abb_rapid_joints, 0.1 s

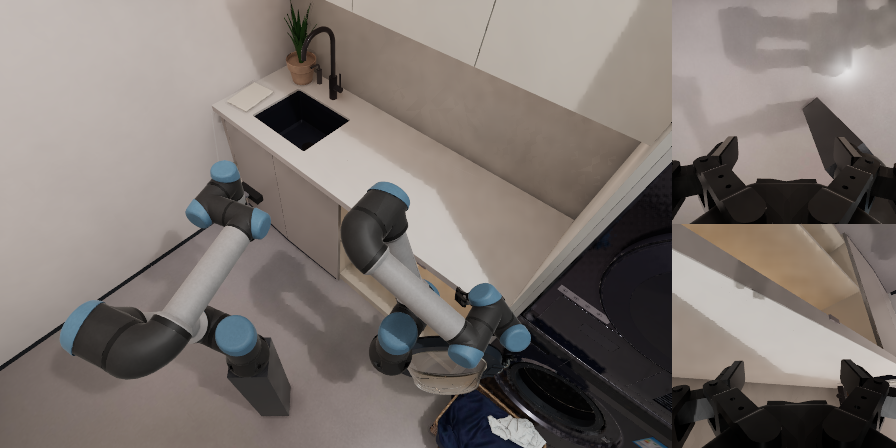R joints -307 -116 137 -70 -53 39, 151 -520 959, 80 5 -60, -2 100 6, 85. L joints -204 -116 116 -89 -89 17, 326 255 1067, -2 2 -100, -66 -75 0, 85. Camera -414 -53 2114, 59 -1 -81, -1 -100 0
T_ROB_R: MoveAbsJ [-307.1,-116.4,137.3,-69.9,-52.9,38.8], vmax, fine, tool0;
T_ROB_R: g_MoveTo 84.9;
T_ROB_L: MoveAbsJ [-203.9,-116.4,116.3,-88.6,-89.5,17.4], vmax, fine, tool0;
T_ROB_L: g_MoveTo 84.9;

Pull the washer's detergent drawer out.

T_ROB_R: MoveAbsJ [-320.9,-116.6,140.5,-67.2,-47.8,41.8], vmax, fine, tool0;
